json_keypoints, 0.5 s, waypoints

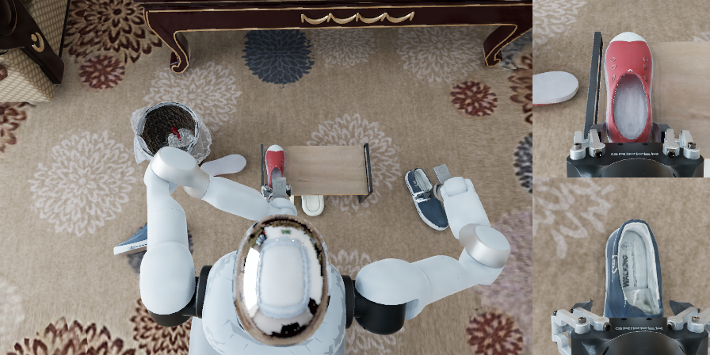R 407 -616 55, 21 -6 -98, 33 -93 13, 100. L 399 -17 161, 55 2 -84, 4 -100 0, 61. Camera -4 26 1546, 30 0 -96, 2 -100 1
{"right": {"points": [381.3, -608.5, 171.5, 386.8, -560.0, 46.5, 426.7, -672.3, 62.5]}, "left": {"points": [333.7, -19.7, 261.8, 401.1, -57.4, 161.4, 397.8, 23.6, 161.5]}}

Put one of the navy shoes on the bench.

{"right": {"points": [385.7, -616.3, 143.9, 397.8, -587.6, 21.4, 423.7, -661.9, 32.3]}, "left": {"points": [333.2, -20.7, 262.2, 400.9, -65.8, 162.2, 397.4, 28.4, 161.7]}}
